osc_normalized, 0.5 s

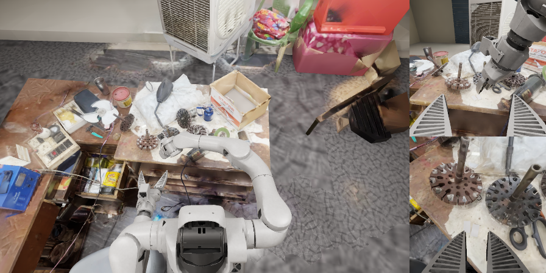R 521 232 62, 36 26 -90, 59 -81 -1, 39. L 336 255 192, 92 -1 -38, 0 -100 2, 119. Camera -94 -14 1311, 50 1 -87, -1 -100 -1

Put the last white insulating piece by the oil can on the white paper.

[0.173, -0.378, 0.111, 0.005, 0.003, -0.057, 0.24, 0.000, 0.000, 0.000, 0.000, 0.000, 0.000, -0.98]
